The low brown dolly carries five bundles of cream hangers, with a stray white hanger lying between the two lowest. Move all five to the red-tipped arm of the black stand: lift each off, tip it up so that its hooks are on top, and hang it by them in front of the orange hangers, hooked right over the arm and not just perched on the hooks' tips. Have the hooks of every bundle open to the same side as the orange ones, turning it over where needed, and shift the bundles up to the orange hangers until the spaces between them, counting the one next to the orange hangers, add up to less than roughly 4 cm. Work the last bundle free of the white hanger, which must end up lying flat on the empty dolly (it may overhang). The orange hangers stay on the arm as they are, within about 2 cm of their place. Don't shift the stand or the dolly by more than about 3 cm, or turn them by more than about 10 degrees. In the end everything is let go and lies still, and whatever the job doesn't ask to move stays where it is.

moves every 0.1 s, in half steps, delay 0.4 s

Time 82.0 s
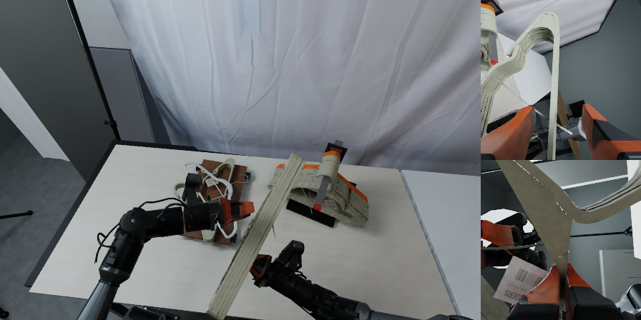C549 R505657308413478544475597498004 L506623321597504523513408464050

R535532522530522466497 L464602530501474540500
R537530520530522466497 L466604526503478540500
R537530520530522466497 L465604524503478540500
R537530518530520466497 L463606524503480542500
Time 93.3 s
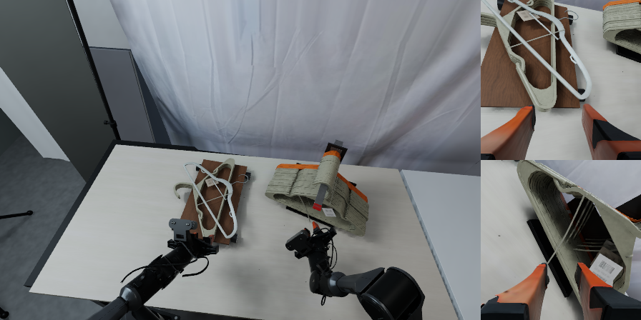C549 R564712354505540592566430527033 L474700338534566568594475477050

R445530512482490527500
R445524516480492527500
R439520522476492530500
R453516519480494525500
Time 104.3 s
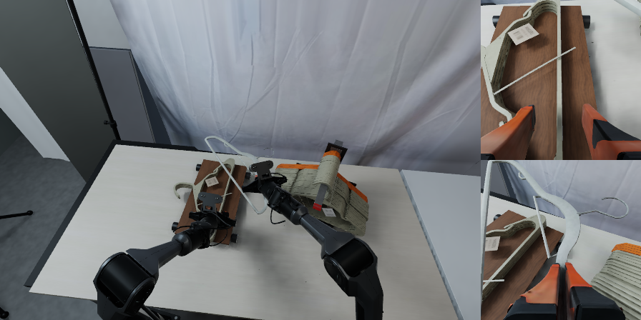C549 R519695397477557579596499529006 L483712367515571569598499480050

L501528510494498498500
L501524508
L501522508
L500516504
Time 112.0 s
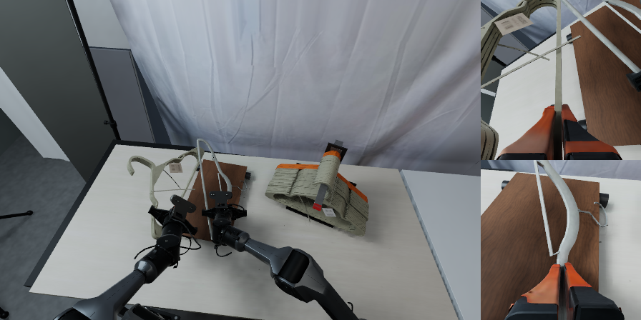C549 R489720381499563578600502500005 L447693360485555582583552480005

R498512496496502502496 L445524489492480503496
R498510496496502498496 L449524487492482503496
R500508498498500496496 L449524487490482505496
R500508496496500496496 L453524485490482503496
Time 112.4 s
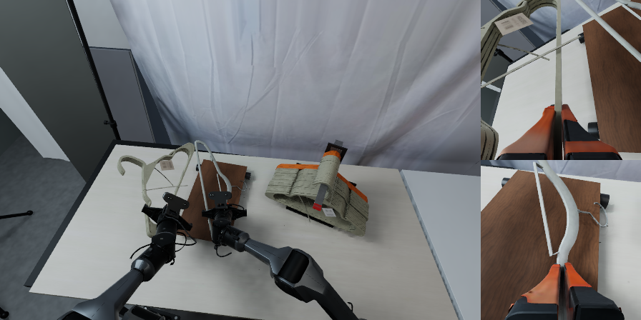C549 R489721380499563578600499502005 L441692361480553582585551487005

R500506496496500496496 L455524485490484503496
R500504498 L459524485492484503496
R500502498495498486496 L461524484492484503496
R500498498494494474496 L461522484492484503496
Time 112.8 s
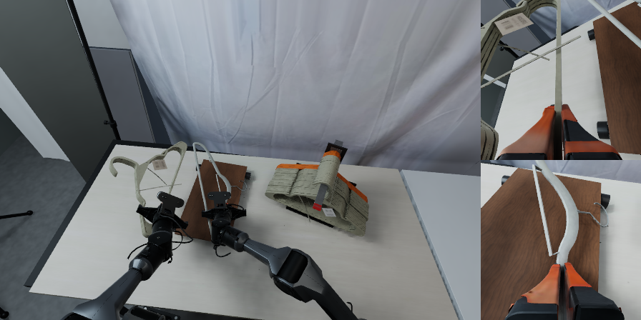C549 R489721380500563577600497503005 L437692362477553581586551491005

R500498498494492468496 L463522484492486503496
R500496498494492470496 L467522484492486503496
R500492498495494480496 L471522486492488503496
R498488500497496488496 L473522486492488503496
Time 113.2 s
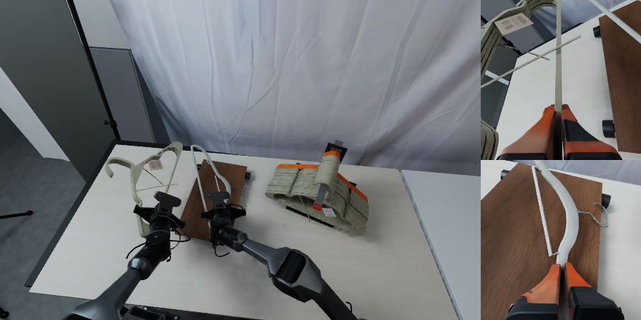C549 R489722380503564576599490505005 L435692361475554581586551492005

R498484500 L473522486492488503496
R496480502 L475522486492488503496
R494480502501504508496 L477522485492490503496
R494480502501504508496 L481520487492492503496
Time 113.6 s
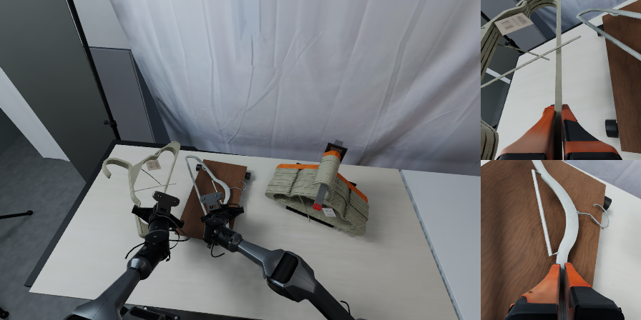C549 R489724380511566574595470512005 L434692361474554580586551494005

R494480502501504510496 L489518491494496502496
R494480502503504510496 L496514494
R496482502503504508496 L500510498
R496482502503504508496
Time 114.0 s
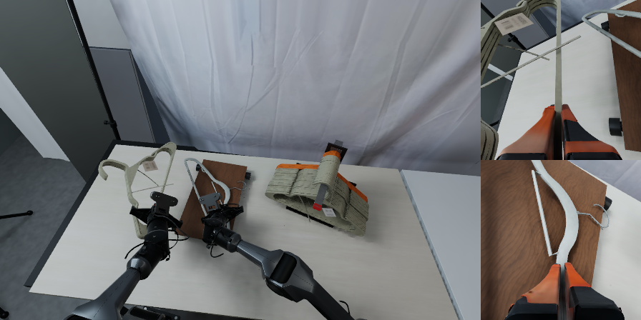C549 R489724380512566574594468513005 L432692360471554579586551497005

R496484502502502506496
R498486502
R498488502
R498490500
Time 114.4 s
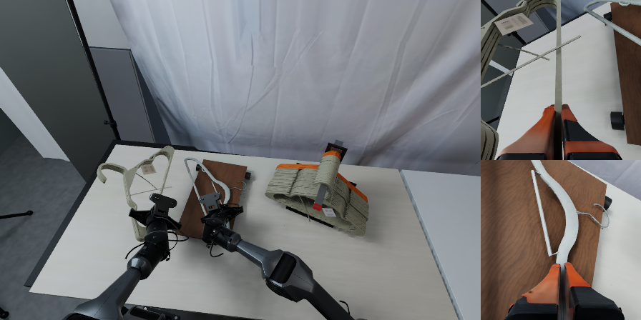C549 R489724380512567574595470512005 L431695359469556577586552497005

R500490502
R500490500
R500492500
R500494502
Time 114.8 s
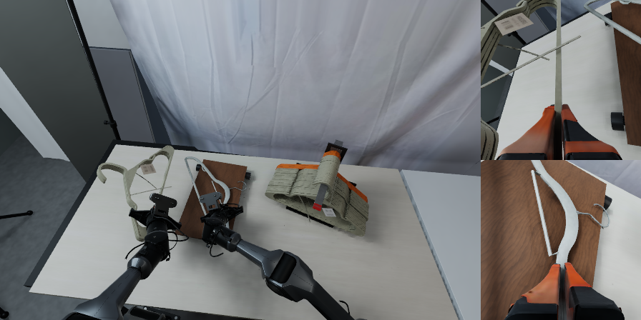C549 R489724380512567574595471511005 L431694360469556577585552497005

R502496502
R502496502
R502496502
R502496502
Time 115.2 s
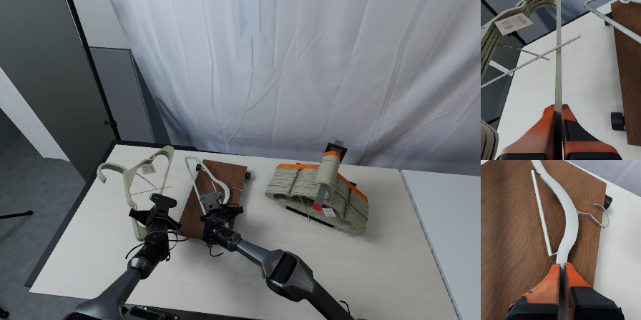C549 R489724379511567573595472511005 L431694360469556577585552497005

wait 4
R506498500499494484496
R512498499496488470496
R516496497496486464496
R520500499496490464496
R516504499496496476496
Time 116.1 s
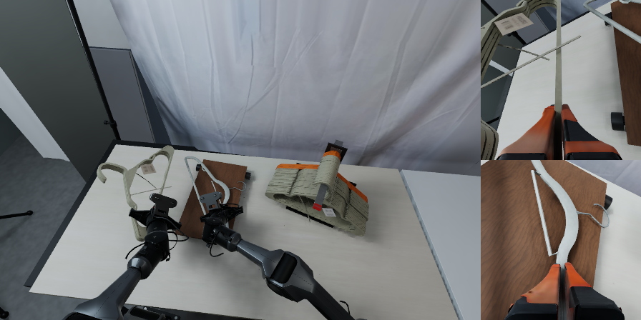C549 R488724379511567573595471512005 L431694360469556577585552497005

R512504501499500488496
R510502503
R508502503
R508500503
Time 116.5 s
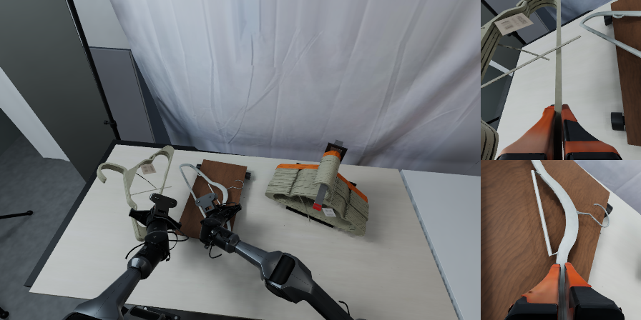C549 R489723378515567573587456522005 L431694360469556577585552497005

R508500503
R508500503
R506500504
R504500504
R504502504
hold
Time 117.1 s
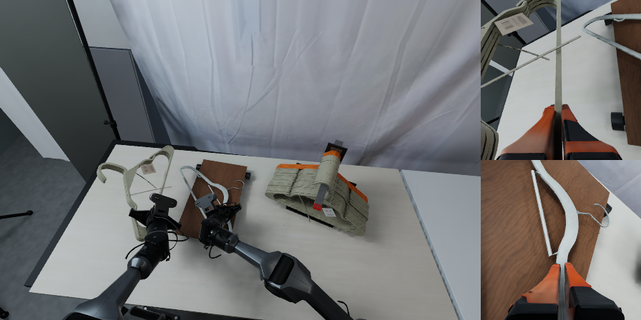C549 R489723378516567573586455522005 L431694360469556577585552497005

hold
hold
hold
R500494500500500500522 L502498496500504504496
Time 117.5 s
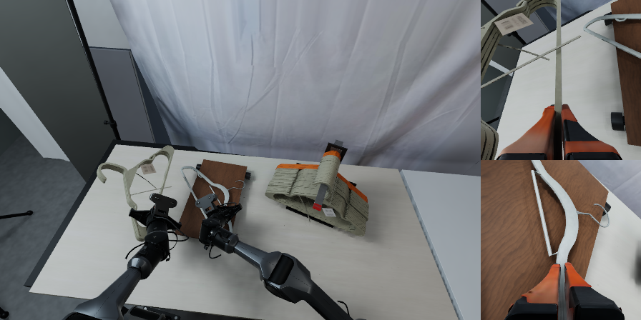C549 R490724378517566573586454522005 L431694360469556577585552497005

R500488496500500500522 L503496490502508506496
R497480490500500500515 L505492488505512510496
R497472482 L509488485507514510496
R492448470504496500500 L513486487507516510496
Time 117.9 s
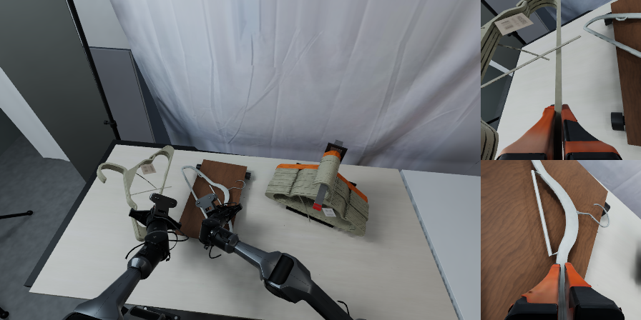C549 R490723378517566573586454521011 L431695360469556577585552496005

R487430459506494502500 L519486487506516508496
R495420458503494510500 L527488484509520509496
R504418462497494520500 L535490480509522511496
R512422471490496533500 L547492479509524511496
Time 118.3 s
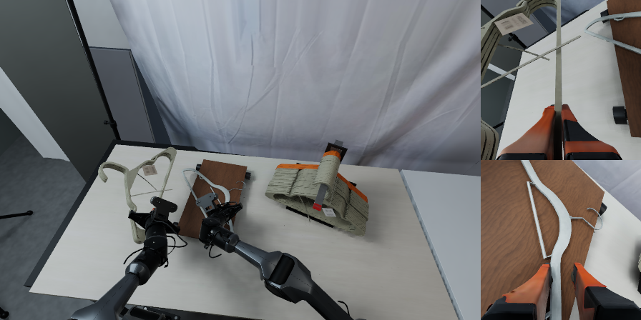C549 R491720378518566573587454520026 L431695357471553580582557492005

R519428481485500543500 L553492479509524511496
R521438485481502547500 L553492479511522513496
R521446485479502547500 L551490481511520513496
R515452479477502548500 L553490485511518511496
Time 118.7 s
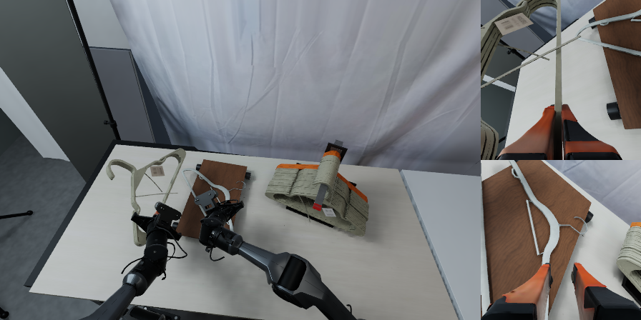C549 R490707372512565575589459521026 L435694354477550584577562485005

R510454473477502548500 L555488486511518511496
R506454468479500547500 L557488488511518511496
R504454464479500549500 L559490490511516513496
R500454462481498549500 L564492492509516513496
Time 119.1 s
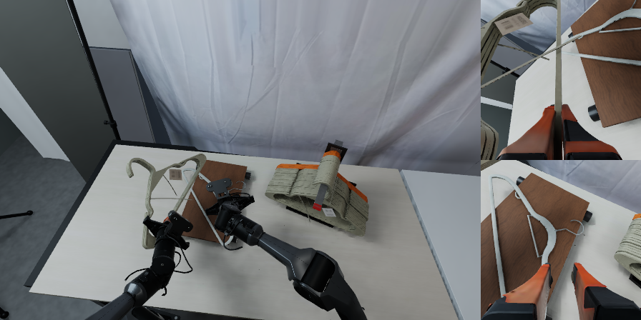C549 R495694371495573568597488520026 L447695351488545588569568474005

R495452458481500549500 L566492492509516513496
R493452456481500549500 L570488492511516511496
R493450454481500549500 L574484491511514509496
R491450452483500549500 L576480493511514509496
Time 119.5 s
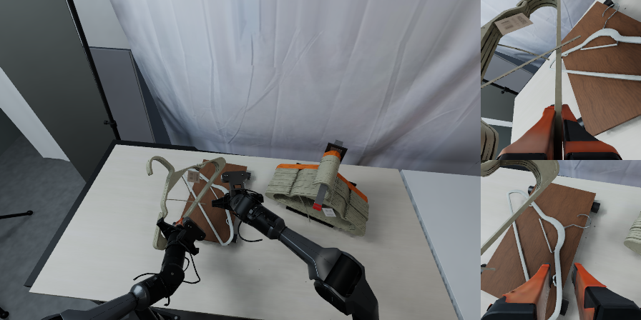C549 R498685367477577560597517516026 L459694348497541591560574469005

R491450452483502549500 L578480491511514509496
R489452455485502547500 L574482491511512509496
R489458461487502543500 L564482492511510509496
R490464467490500537500 L550482495508508507496
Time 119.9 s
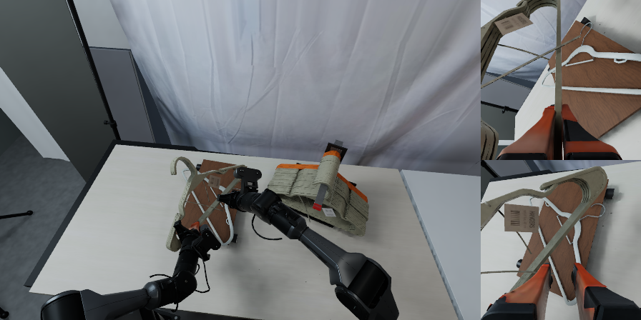C549 R498677360458574553589544509026 L472695346505539592549579464005

R493478478494500524500 L528484500508502503496
R493480482495500518500 L522484501506502504496
R493482484497500516500 L520484503506502504496
R493482484497500516500 L522482501508502503496
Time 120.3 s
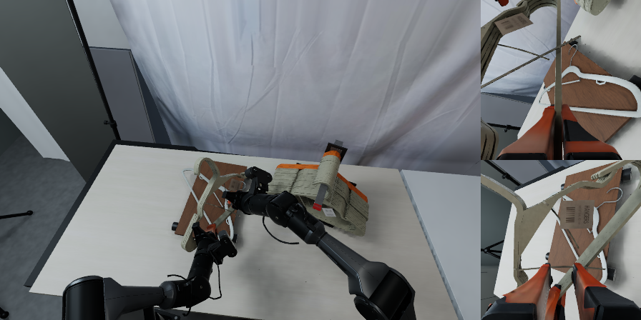C549 R497670354444567549577564502026 L485694344512537592541583462005

R493484486497500516500 L520484501506502502496
R495486488497500516500 L518484501506502502496
R495486488499500514500 L516484503506502502496
R495486490499500512500 L518484503506502502496
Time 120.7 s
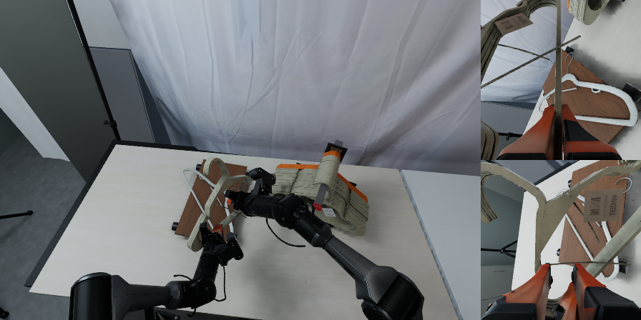C549 R497668352439563547572570499026 L489694343515536592538584461005

R495486490499500512500 L518484503508502501496
R497488492499500510500 L516484501508502501496
R498492494501500508500 L510484503506500500496
R498494496 L504482504506498498496
